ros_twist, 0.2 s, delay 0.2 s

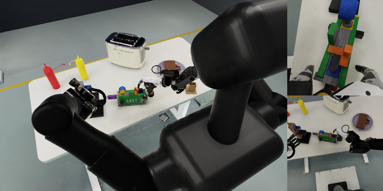R 485 -27 74, 8 69 -71, 99 -10 1, 72, tips -21 100 188, -18 185 200, -34 117 152, -55 123 145, -76 129 139. L 514 243 168, 86 -50 -10, 17 47 -86, 38, tips 20 126 171, 22 200 183, 30 145 130, 52 150 125, 74 154 119. Camera -105 274 811, 58 -31 -75, -47 -88 0

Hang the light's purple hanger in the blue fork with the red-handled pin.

right_twist: {linear: {x: 0.000, y: 0.000, z: 0.000}, angular: {x: 0.01, y: 0.01, z: -0.01}}
right_gripper: {position: 0.079}
right_thumb: {thumb_x: 0.000, thumb_y: 0.000, thumb_z: 0.000}
right_index: {index_x: 0.000, index_y: 0.000, index_z: 0.000}
right_middle: {middle_x: 0.000, middle_y: 0.000, middle_z: 0.000}
right_ring: {ring_x: 0.000, ring_y: 0.000, ring_z: 0.000}
right_little: {little_x: 0.000, little_y: 0.000, little_z: 0.000}
left_twist: {linear: {x: 0.002, y: 0.002, z: 0.004}, angular: {x: 0.01, y: -0.01, z: 0.00}}
left_gripper: {position: 0.037}
left_thumb: {thumb_x: 0.000, thumb_y: 0.000, thumb_z: 0.000}
left_index: {index_x: 0.000, index_y: 0.000, index_z: 0.000}
left_middle: {middle_x: 0.000, middle_y: 0.000, middle_z: 0.000}
left_ring: {ring_x: 0.000, ring_y: 0.000, ring_z: 0.000}
left_little: {little_x: 0.000, little_y: 0.000, little_z: 0.000}
